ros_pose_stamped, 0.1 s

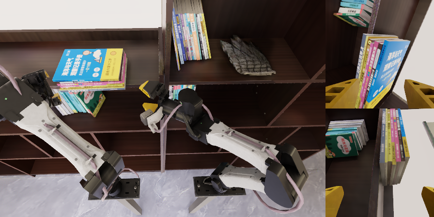R 252 77 11, 50 86 -6, 5 4 100, 94. L 225 362 110, 81 9 -58, 55 27 79, 52. Camera -166 19 549, 56 -1 -83, -3 -100 0
right_pose: {position: {x: 0.2517, y: 0.0771, z: 0.0107}, orientation: {x: 0.199, y: 0.700, z: 0.664, w: 0.170}}
right_gripper: {position: 0.0940}
left_pose: {position: {x: 0.2246, y: 0.3617, z: 0.1101}, orientation: {x: 0.523, y: 0.720, z: 0.306, w: 0.339}}
left_gripper: {position: 0.0518}

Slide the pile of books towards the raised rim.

right_pose: {position: {x: 0.2646, y: 0.1055, z: 0.0338}, orientation: {x: 0.202, y: 0.687, z: 0.673, w: 0.187}}
left_pose: {position: {x: 0.2245, y: 0.3615, z: 0.1099}, orientation: {x: 0.523, y: 0.720, z: 0.306, w: 0.339}}
left_gripper: {position: 0.0507}
